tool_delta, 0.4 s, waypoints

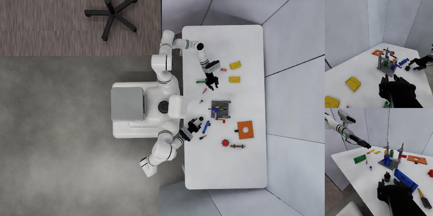R 253 1973 -43, 64 50 58, 67 0 -75, 40. L 359 1894 197, 41 51 -76, -85 -8 -52, 21. Camera 2007, 0 100 3, 100 0 0

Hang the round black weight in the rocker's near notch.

R500500500500500500501 L494501512499506512501
